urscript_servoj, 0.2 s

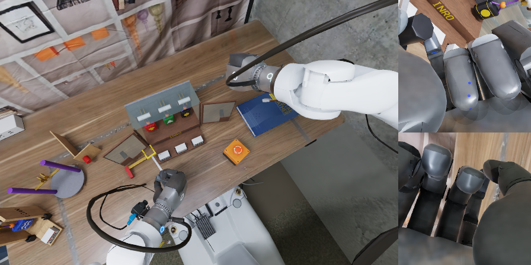R joints -6 -67 -38 -122 -55 30 61, 593 -277 305, 41 -65 -64, -84 -54 0, 0, tips -37 -156 230, -40 -162 231, -11 -127 172, 11 -127 167, 23 -134 139. L joints 33 59 38 -135 99 -47 -14, 471 84 147, 87 18 -46, 15 -98 -9, 19, tips -69 150 218, -70 181 220, -32 148 128, -13 151 125, 2 166 111. Camera 351 12 776, 29 -16 -94, -47 -88 0
servoj([-0.1039, -1.1696, -0.6719, -2.1307, -0.9530, 0.5268, 1.0658]) # right
rq_move(255) # right
set_thumb([-0.037, -0.156, 0.230]) # right
set_index([-0.040, -0.162, 0.231]) # right
set_middle([-0.011, -0.127, 0.172]) # right
set_ring([0.011, -0.127, 0.167]) # right
set_little([0.023, -0.134, 0.139]) # right
servoj([0.5676, 1.0269, 0.6595, -2.3558, 1.7282, -0.8137, -0.2431]) # left
rq_move(203) # left
set_thumb([-0.069, 0.150, 0.218]) # left
set_index([-0.070, 0.181, 0.220]) # left
set_middle([-0.032, 0.148, 0.128]) # left
set_ring([-0.013, 0.151, 0.125]) # left
set_little([0.002, 0.166, 0.111]) # left

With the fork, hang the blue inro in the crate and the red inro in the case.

set_index([-0.040, -0.161, 0.231]) # right
servoj([0.6554, 1.0045, 0.6746, -2.3761, 1.7423, -0.7523, -0.3753]) # left
rq_move(255) # left
set_thumb([-0.069, 0.150, 0.219]) # left
set_index([-0.070, 0.180, 0.220]) # left
